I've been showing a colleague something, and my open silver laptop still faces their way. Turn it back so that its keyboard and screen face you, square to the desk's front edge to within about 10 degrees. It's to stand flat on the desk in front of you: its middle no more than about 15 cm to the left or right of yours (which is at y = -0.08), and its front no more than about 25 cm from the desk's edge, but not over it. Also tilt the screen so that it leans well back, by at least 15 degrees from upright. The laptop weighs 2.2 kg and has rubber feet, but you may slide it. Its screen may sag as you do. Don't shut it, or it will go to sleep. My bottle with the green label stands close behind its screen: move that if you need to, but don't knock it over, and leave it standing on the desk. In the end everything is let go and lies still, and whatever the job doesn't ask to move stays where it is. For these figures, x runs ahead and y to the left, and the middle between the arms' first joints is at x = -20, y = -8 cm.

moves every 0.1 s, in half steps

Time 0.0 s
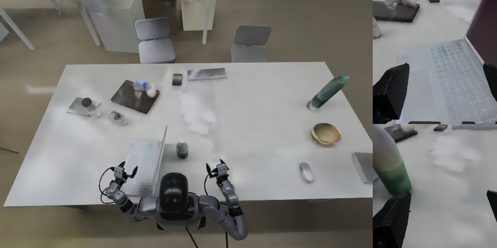C559 R540751335470528591595504530080e563739248 L420755333532527591595495468080e432764265

R476492507504498502500
R451484516508496502500
R427476522512494501500
R419480520510492502500
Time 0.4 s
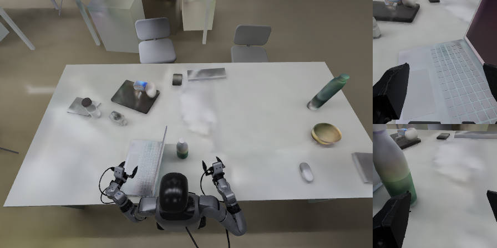C559 R535748338469523592595502531080e563742252 L420755333532527591595495468080e432764265

R417482518510492504500
R415484518508490504500e540474584
R411478516510490504500
R415476516510492508500
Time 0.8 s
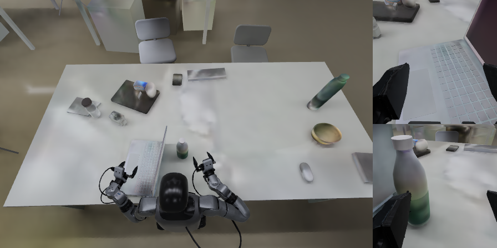C559 R521743343465515592593499536080e569740267 L420755333532527591595495468080e432764265

R421484514508494508500
R430492511504494506500
R440498509504496502500
R454500510504496498500
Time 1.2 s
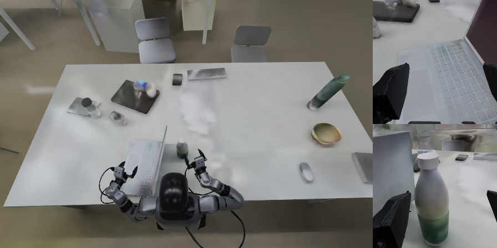C559 R508739346461508592592503539080e566746282 L420755333532527591595495468080e432764265

R464500510
R478500507504498496500
R482500507
R484498507
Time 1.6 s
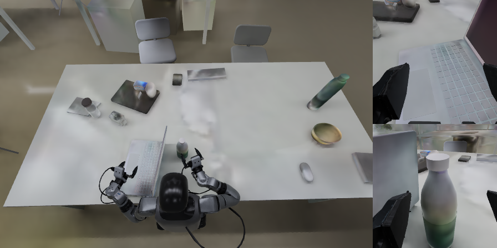C559 R503740348460507591592502540080e562749287 L420755333532527591595495468080e432764265

R482494509506500500500
R482494507
R484494507e493496524
R482492507e493492526
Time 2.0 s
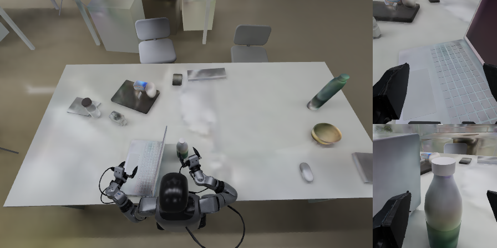C559 R500739349460505592592501540080e560750290 L420755333532527591595495468080e432764265

R486496505
R490498502
R496496500
R496494500
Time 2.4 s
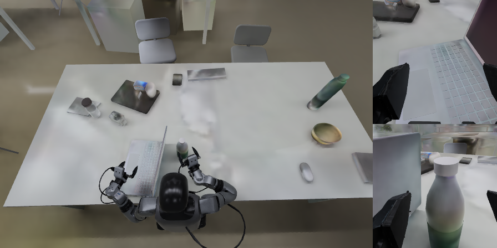C559 R499740349460506592592502540080e559750292 L420755333532527591595495468080e432764265

R496494500
R496492500
R498494500
R498496500
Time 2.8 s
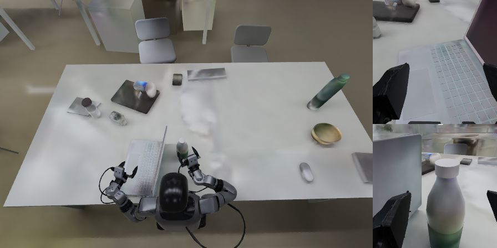C559 R499739349460505592592501540080e559750292 L420755333532527591595495468080e432764265

hold
hold
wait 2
R493496522502500500480
R486494541502500500480
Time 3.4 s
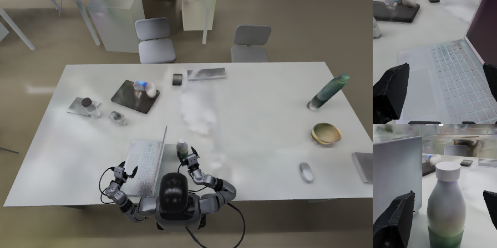C559 R498738351460504591592501540067e558750294 L420755333532527591595495468080e432764265

R487498553500502500488
R494506536
R493508528
R493506524
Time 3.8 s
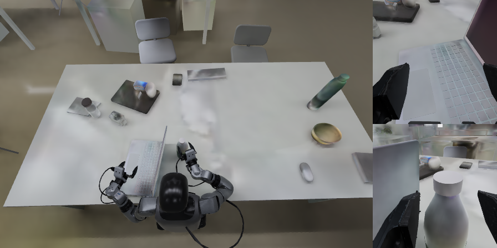C559 R496737357460503592592501540060e555750298 L420755333532527591595495468080e432764265

R491504526
R493506522
R495504520
R497502518
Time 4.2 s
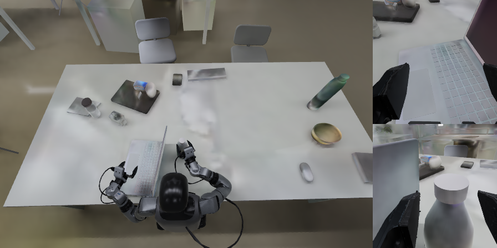C559 R494738360460504592592501540060e553750300 L420755333532527591595495468080e432764265

R497500518
R495500518
R497498514
R500498510
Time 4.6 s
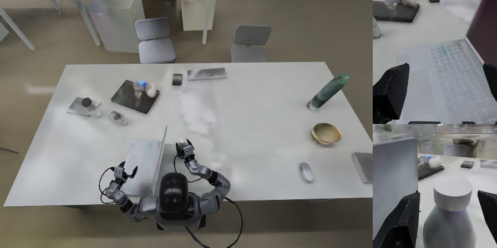C559 R493739363460505592592501540060e552750302 L420755333532527591595495468080e432764265

R502496506
R502496504
R500494504
R500494504
R502496502
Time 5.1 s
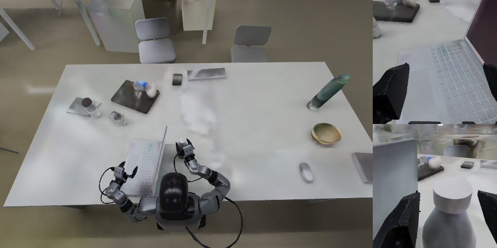C559 R493739363460505592592501540060e552750302 L420755333532527591595495468080e432764265

hold
hold
R502500500500500500460 L504504492500506502460
R502500500500500500460 L507508484498514504460
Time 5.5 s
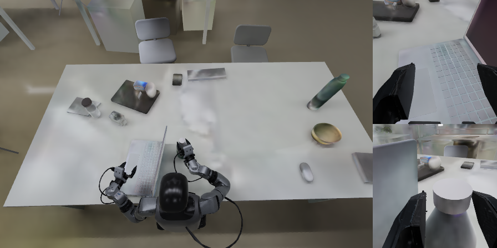C559 R493738363460504592592501540041e552750302 L420756332533528590594495467057e432764264

R502500500500500500460 L515514473498524504460
R502500500500500500465 L518514467498528506460
R500500500500500500466 L520514463498532506464e486476457
R500500500500500500466 L518512461498532508481e482470455
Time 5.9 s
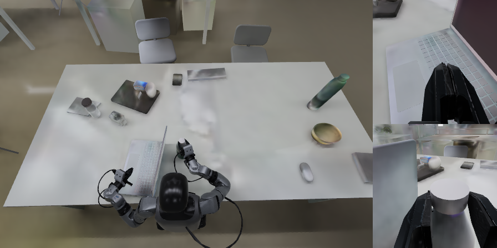C559 R493738363460504592592501540035e552750302 L422759327544531584589497455001e432762260

R502474500 L522512463498534506500
R504448500 L522510465500534504500
R532446496502506500490 L518510467500530506500
R558452491504514504490 L515510469500526506500e485472473
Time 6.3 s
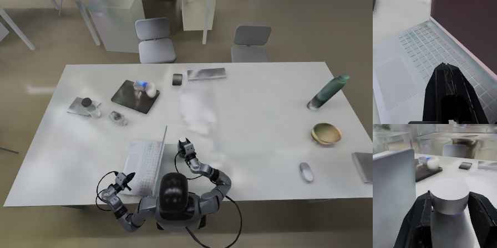C559 R497734363462506592593499538035e554746303 L426762320559536572578500437000e429758254

R578470490504518504490 L513510473500522504500e483468471
R578478490504518504490 L513508475500522504500
R580476490506518506490 L513504477502522502500
R580474490506518506490 L511506473500522504500
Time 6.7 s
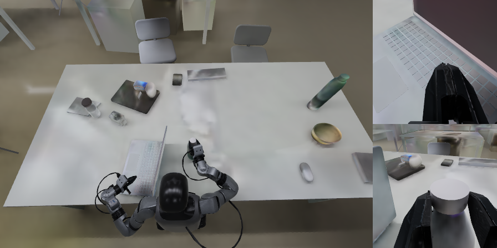C559 R512734362474508596597498526035e562744296 L428764316567538564568501427000e427754250

R582474490506518506490 L511508471498522504500e485474483
R582474492508518506490 L511510473498520504500e483468481
R582476492508520506490 L513508473500522504500
R582474494508520506490 L511506477502520502500
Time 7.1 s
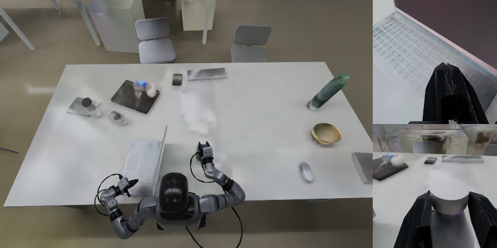C559 R527734360486509599599499514034e568741286 L431767311574541554558502419000e425750248

R584472494510520506490 L509506476500520504500
R586472494510520506490 L509508474498520504500e486472491
R588472494510520504490 L511510475500520504500e484470491
R592470496510522502490 L515510477502522502500
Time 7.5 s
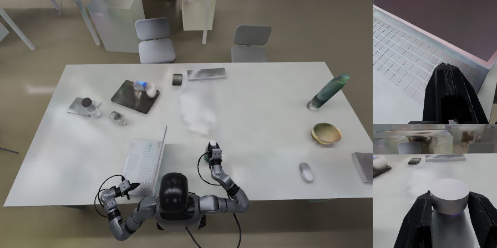C559 R541734358497509600600499503034e570739276 L433769306579544543547502412000e423747247

R590472496510522502490 L517510483504520500500
R590474494510522502490 L517512483502520502500
R592474494510520502490 L519512483502520502500
R594474493510522502490 L519514483502520500500
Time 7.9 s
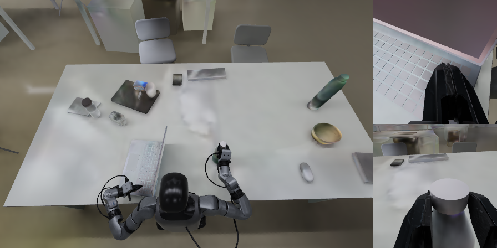C559 R556734356509509599600500491034e571737268 L437772303583545533535503406000e422746248

R596474493510522502490 L521516483502520500500e486482505
R594476493510522500490 L521516485502520500500e486482507
R596478491508522500490 L521514485504520500500
R594482491508522500490 L521514487504518500500
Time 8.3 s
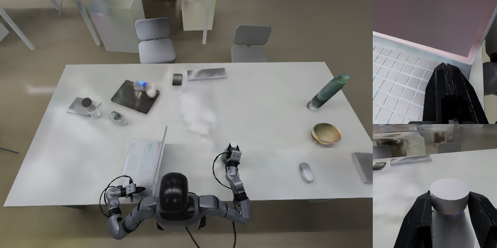C559 R571734355521508597598500479034e571736264 L441775300587545522522504403000e420744249

R586484492508522500490 L517514489504518500500
R574486492508518498490 L516514489502516502500e484484511
R562486493508516498490 L512512491502512502500e481476511
R546486494508512498490 L506506494500508500500
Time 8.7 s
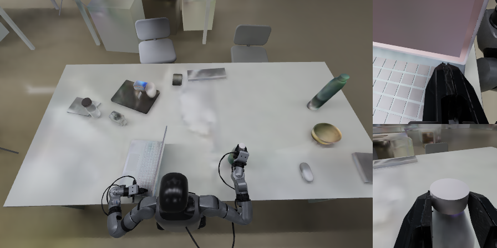C559 R582734354530508595595500470034e570737263 L444777298588547512511504401000e418742250

R528494497508508500490 L506502500
R516500497506504498490 L504502500502502498500
R510506500506502498490 L504502500504504500500e486480511
R506506502 Le483474513
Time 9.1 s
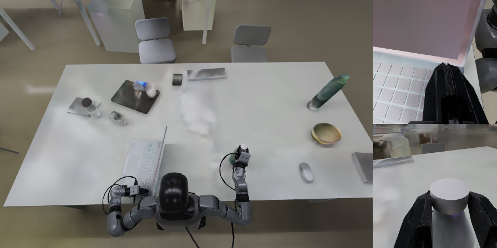C559 R584736353532507595595500468034e570738263 L446778297588546510509505400000e418741251

R506504500506502500490 L500500500502502500500
R504498502506500498490 L502498504
R504498502 L498498504
R504502502 L496498504e487478513
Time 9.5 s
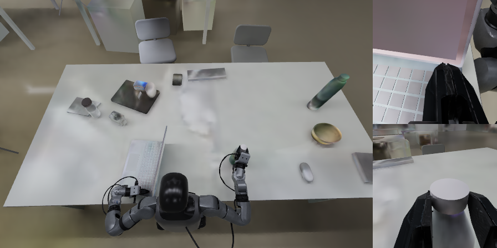C559 R584738353531506595595500469034e569739262 L446779297588546508507505400000e416739253

R504504500 L496498504e485472517
R504506498 L496496504
R504506498 L498496506502496496500
R504504500 L496498504
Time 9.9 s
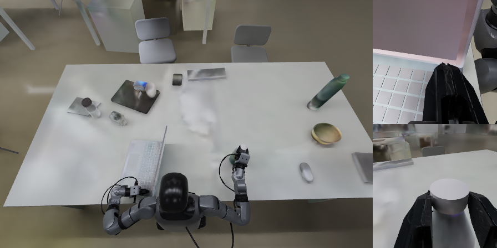C559 R584738353531504595595500468034e569740262 L446779297589546509508505400000e414736254

R504504500 L494498502
R504506500
R504504498
R502504498
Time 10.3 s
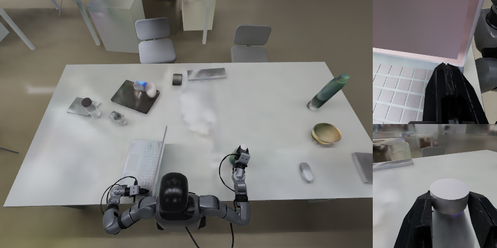C559 R585738353532504595595500468034e569740262 L446778297589546509507506400000e414736254

R502504498
R502504500
R502504500
R502504500
R500504500
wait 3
R500502500498500502538 L510514502
R500502500498500502538 L520528503
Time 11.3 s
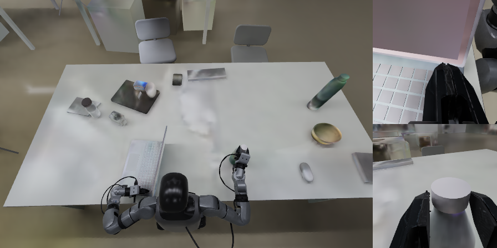C559 R585738353532504595595500468039e569740262 L446779297589545509508505400000e414736255

R500500500500500500532 L528522503502500500500
R500490500504500500512 L532510500502500498500
R493490482 L544496502504502496500
R488492467 L554492505504502494500
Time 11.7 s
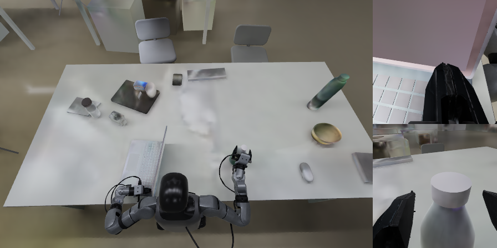C559 R584740351532507595595499468071e568740260 L452780299589544512509508401000e415738255

R479488447 L570494507502504496500
R475482437506500500500 L588492504500510496500
R480482451506500500500 L572496499498510496500
R474482451504488500500 L572498501498510496500
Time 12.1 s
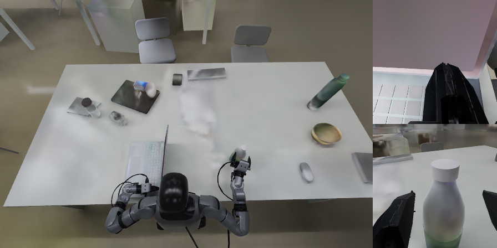C559 R581739342532506595595500468071e565739251 L461780301590542511508508401000e415739255

R500500500500500500500 L500500500500500500500
R500500500500500500500 L500500500
R500500510 L474500493
R500510490 L490496502
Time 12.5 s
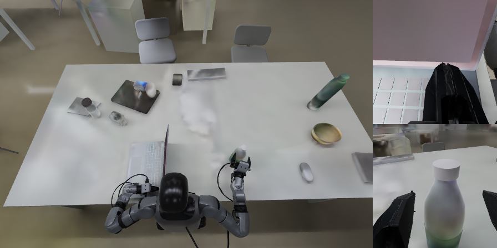C559 R581739341531507595595500469071e565738250 L461780301590543511509507401000e415739256

L494496500
hold
hold
hold
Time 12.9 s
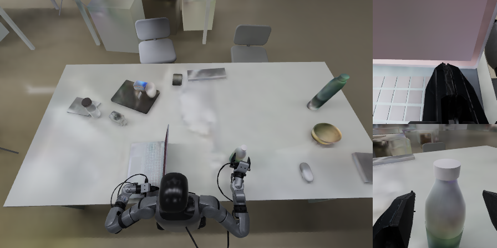C559 R581739341531507595595500469071e565738250 L460780301590543511509508401000e415738256

hold
hold
R494504492498494500460 L513508479498504502500
R487510483496488500460 L524516461496510506500
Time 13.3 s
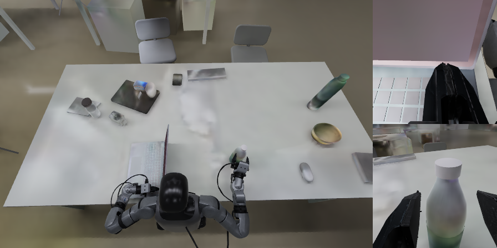C559 R580740340529508595596500471048e564738249 L461780300590543510507507401000e415738255

R479516471494480502460 L528518467496508506500
R472518467494474502461 L527514483498504504500
R466520466492472502473 L524508495
R464520466492470502490 L524506495
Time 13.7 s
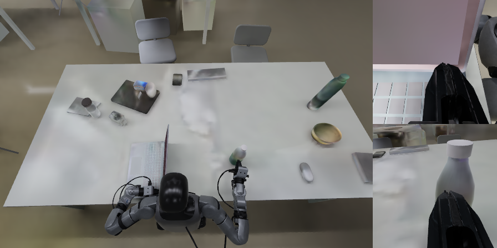C559 R575744334514513598599501485000e561735243 L464782297588547508506506400000e415738254

R465522470492470502500 L528490495
R463524474492470500500 L530476495500504496500
R465530480490472500500 L536472496500506496500
R461536484488472503500 L542470500502506494500
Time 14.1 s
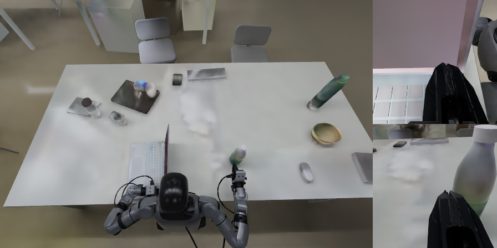C559 R569747330499517599600500501000e559733239 L467781297587548507505505400000e415737254

R459542486488472503500 L550474502502506494500
R459542486488472503500 L552478501502504494500
R459542486486472503500 L554484501500504496500
R457542486486472503500 L554490501500504496500
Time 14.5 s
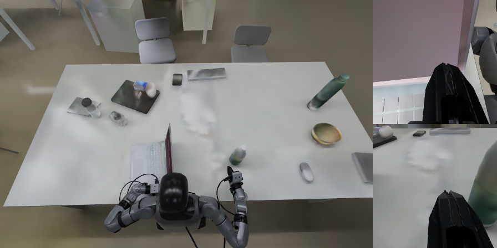C559 R561754328480523595598502520000e559733239 L475777299588547505502507400000e414738257

R457542486486472503500 L554494503500506496500
R457544486486472503500 L554494501498504496500
R465534490490476502500 L554494501498504498500
R474528491492482502500 L554496501
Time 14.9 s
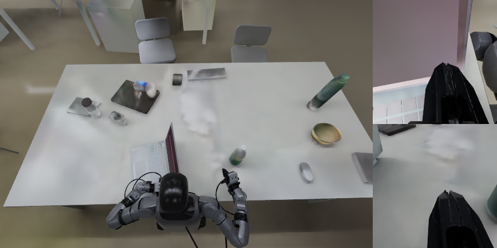C559 R555759326465529589594504535000e560733241 L480777300589546504501506400000e414741260

R500500500500500500500 L500500500500500500500
R500500500500500500500 L500500500500500500500
L471506489
L482498497
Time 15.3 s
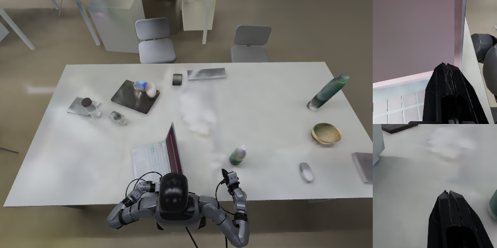C559 R554759326465529589593503536000e560733241 L481777301589546504502505400000e415742260

L494496502
hold
hold
hold
